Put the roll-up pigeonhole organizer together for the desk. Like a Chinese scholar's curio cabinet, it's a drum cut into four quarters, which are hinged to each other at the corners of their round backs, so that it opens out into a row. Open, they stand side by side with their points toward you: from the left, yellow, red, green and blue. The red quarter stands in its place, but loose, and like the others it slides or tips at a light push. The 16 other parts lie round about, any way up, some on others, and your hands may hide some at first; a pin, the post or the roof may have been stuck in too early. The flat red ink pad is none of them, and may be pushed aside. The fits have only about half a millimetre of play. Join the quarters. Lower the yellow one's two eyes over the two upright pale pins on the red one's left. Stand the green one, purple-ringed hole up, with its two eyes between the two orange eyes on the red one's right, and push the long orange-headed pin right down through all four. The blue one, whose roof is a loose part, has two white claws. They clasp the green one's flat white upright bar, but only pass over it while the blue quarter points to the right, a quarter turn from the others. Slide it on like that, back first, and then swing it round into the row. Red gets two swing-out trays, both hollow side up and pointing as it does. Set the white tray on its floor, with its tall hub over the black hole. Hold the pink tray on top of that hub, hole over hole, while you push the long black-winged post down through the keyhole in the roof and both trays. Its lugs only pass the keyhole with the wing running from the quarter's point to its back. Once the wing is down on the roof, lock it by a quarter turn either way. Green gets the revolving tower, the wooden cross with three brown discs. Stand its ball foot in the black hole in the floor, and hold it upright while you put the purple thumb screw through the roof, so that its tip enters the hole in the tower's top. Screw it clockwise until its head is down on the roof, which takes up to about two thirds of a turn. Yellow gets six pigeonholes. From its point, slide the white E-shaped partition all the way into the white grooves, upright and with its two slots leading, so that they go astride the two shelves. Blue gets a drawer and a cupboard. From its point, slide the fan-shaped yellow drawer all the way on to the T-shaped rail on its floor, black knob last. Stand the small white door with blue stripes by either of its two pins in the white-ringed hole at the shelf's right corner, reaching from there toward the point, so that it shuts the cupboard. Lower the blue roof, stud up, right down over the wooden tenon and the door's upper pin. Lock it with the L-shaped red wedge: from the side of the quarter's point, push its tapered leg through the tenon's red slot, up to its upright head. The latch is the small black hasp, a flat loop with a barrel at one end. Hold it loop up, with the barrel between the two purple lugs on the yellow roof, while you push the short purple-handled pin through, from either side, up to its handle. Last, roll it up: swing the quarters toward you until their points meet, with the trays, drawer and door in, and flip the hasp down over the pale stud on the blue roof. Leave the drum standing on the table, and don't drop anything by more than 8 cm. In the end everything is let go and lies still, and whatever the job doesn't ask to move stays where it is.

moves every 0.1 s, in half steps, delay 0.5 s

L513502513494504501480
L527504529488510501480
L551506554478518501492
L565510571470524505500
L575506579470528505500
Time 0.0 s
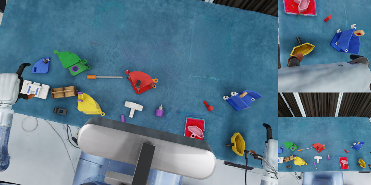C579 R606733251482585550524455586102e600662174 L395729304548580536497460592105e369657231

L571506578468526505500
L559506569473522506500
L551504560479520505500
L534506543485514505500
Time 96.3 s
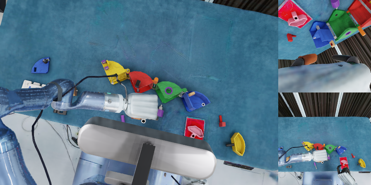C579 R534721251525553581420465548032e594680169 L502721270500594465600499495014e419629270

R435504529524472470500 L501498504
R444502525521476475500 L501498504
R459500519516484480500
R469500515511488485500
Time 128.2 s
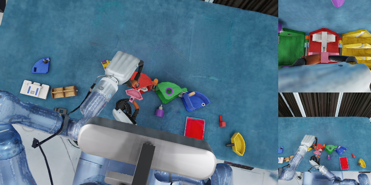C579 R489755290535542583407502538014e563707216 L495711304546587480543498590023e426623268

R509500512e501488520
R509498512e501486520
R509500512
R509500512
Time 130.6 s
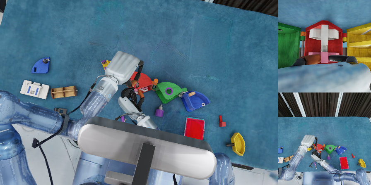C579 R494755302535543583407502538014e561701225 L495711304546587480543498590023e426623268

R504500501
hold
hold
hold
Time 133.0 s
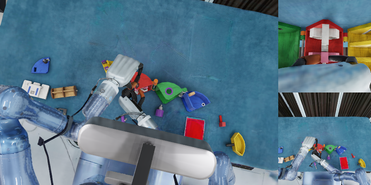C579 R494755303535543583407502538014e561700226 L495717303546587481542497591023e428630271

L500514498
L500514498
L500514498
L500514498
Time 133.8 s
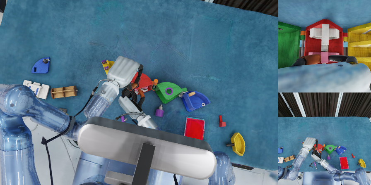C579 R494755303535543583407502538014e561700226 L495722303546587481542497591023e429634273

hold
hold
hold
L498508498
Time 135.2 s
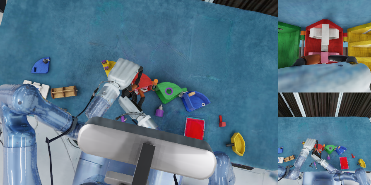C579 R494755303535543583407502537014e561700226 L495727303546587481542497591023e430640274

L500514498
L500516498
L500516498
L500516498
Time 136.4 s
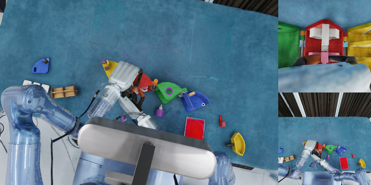C579 R494755303535543583407502538014e561700226 L495735303546587481542497591023e431647275

hold
hold
hold
hold
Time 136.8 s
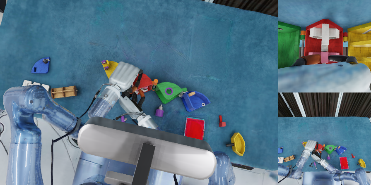C579 R494755303535542583407502538014e561700226 L495736303547586481542497591023e431649275

L500500500500520500490
L500500500500540500490
L498500498500550500490
L498500498502550502490
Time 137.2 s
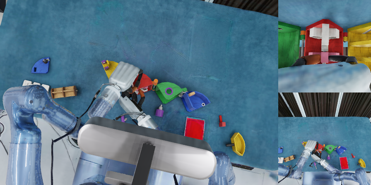C579 R494755303535542583407502538014e561700226 L495736303547586481542497591023e431649275

L498500498502550502490
L498500498502550502490
L498502500503552503490
L500502500505554503490
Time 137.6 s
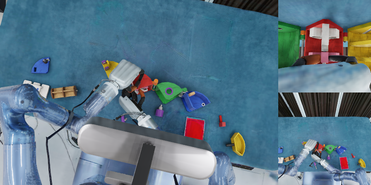C579 R494755303535542583407502538014e561700226 L495736304543586473557497582023e425646275

L500502500506556501490
L502502498506558501490
L502502498506556501490
L502500498506554501490
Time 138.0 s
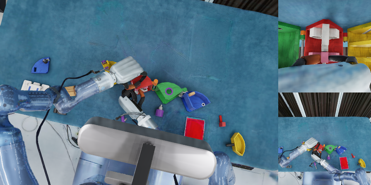C579 R494755303535542584407502537014e561700226 L495736303533585459581498559023e416646273

L502500498506534501490
L502502498504514499490
hold
hold
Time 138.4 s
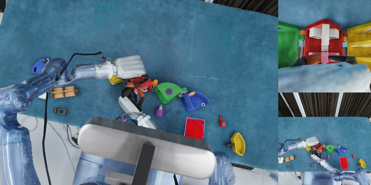C579 R494755302535542584407502537014e561700226 L495737303517585450596498528023e422650275

L499498496
L499498496
hold
hold
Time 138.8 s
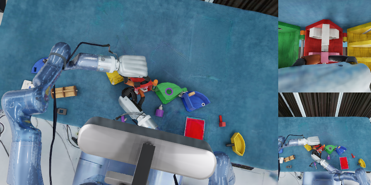C579 R494755303535543583407502538014e561700226 L495737304507586450599497510023e428658275

hold
L500500498500502500526
L500500498500500500526
L502500498500500500520
L501500504500498500506
L501498506
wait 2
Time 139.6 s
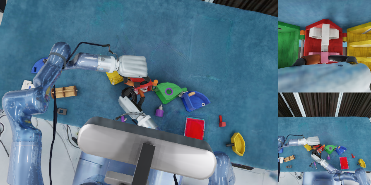C579 R494755303535542584407502537014e561700226 L495737303507586450600497509029e428658275

hold
hold
L500500500506500501500
L500500500511500502500
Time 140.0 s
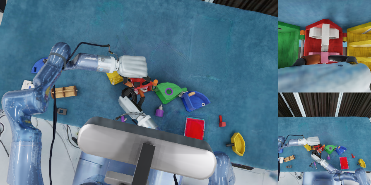C579 R494755303535542584407502537014e561700226 L495737303507586450600497509036e428658275

L500498500526500504500
L500498502540500505500
L499494496548498505500
L497494497555498508500
L496496493547496508500
L498498492540496505500
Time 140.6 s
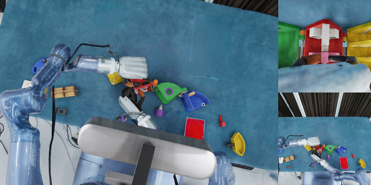C579 R494755303535542584407502537014e561700226 L495737304506590457600497508036e426654275

L496502493527496502500
L498502490516496500500
L499502494508498500500
L502504489
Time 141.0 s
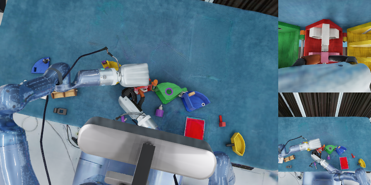C579 R494755303535542584407502537014e561700226 L495736305501600497600499506036e418645274

L501504496
L502502498
hold
hold
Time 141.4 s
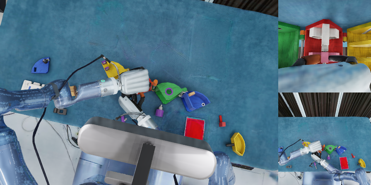C579 R494755303535542584407502537014e561700226 L495736305499598518600500507037e410647272

L500502498500500500460
L500502498500500500460
L500502500498500500482
L500502500498500500482
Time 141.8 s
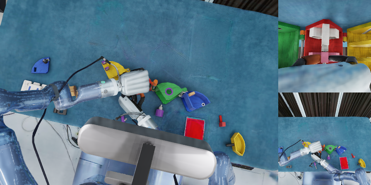C579 R494755303535542584407502537014e561700226 L495736304499598518600500507037e409648272

L500502498500500502482
hold
hold
hold
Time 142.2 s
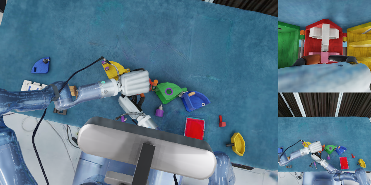C579 R494755303535542584407502537014e561700226 L495736304499598517600500507023e409648272

hold
L500500500500510500490
L500500500500520500490
L500500502504536501490
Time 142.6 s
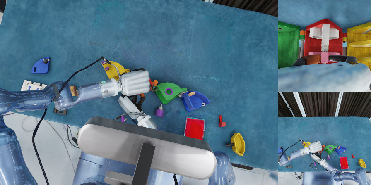C579 R494755303535543584407502538014e561700226 L495736304499598517600500507023e409648272

L500500502504548501490
L502500502506554501490
L502500502506552499490
L502500502504546499490
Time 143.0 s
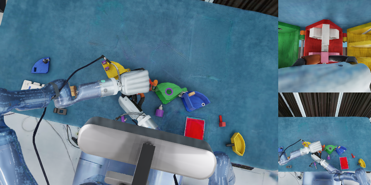C579 R494755303535543584407503537014e561700226 L495736304500599516600500504023e411648272

L502500502504542499490
L502502502504526499490
L502502502504510499490
hold
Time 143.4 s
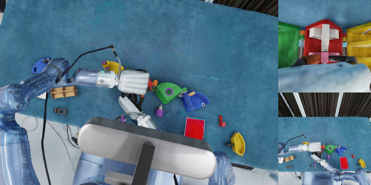C579 R494755302535543584407502537014e561700226 L495736304505599515596499473023e420649274

hold
hold
L500500500502502500526
L500500500502500500526
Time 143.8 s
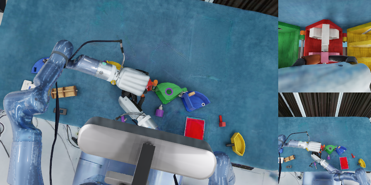C579 R494755303535543583407502538014e561700226 L495736304508599514588499453023e428659275

L500500500502500500521
L502496500500500500506
L502494502
L500496502
hold
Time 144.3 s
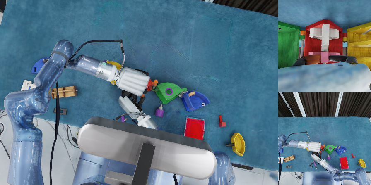C579 R494755303535542583407502538014e561700226 L495737304508599515588500452034e428660275

hold
hold
hold
hold
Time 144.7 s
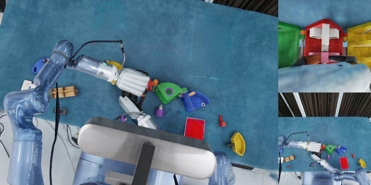C579 R494755303535542583407502538014e561700226 L495737304508599515588500452036e428659275

R500500500500498500525
R500500500500498500525
R500500500502498500516
R498500500500500500505
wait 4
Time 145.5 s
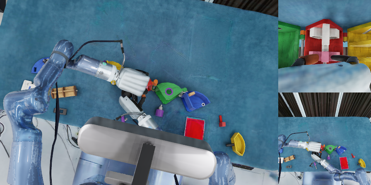C579 R495755303535542584407502537027e561700226 L495736304508598515588500452036e428659275

hold
hold
hold
R496486491 L500486498
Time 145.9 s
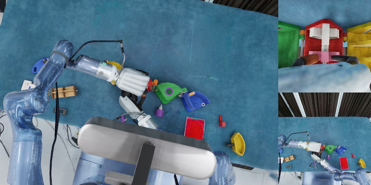C579 R494755303535542584407502537027e561700226 L495736304508598515588500452036e428659275

R494472483 L500472498
R501466477499500504500 L496464499500498498500
R507464476497502507500 L492464500500494498500
R514462470495502513500 L483468498498488498500
R519464465494504518500 L479470499498484498500
R534460451490504527500 L467478499495476497500
R539454436486504538500 L459484499495470497500
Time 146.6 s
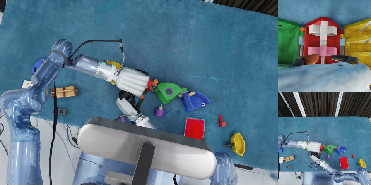C579 R492750299533543584407501536027e564699225 L495733303508599515588500453036e426654275

R554448428485506544500 L438494498493458495500
R556448422484504549500 L425498496490448494500
R574452436485508542500 L415504497488438492500
R585454450484512537500 L413502495488436491500
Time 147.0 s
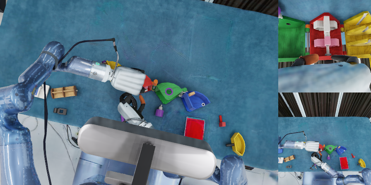C579 R494743293529550582407493537028e571697222 L491728303508599514592498461036e421646274

R607462474484518528500 L410510492484436491500
R622466487483522522500 L410514494486436491500
R632468495482524519500 L412522493486434491500
R631470497480524519500 L412526491485434489500
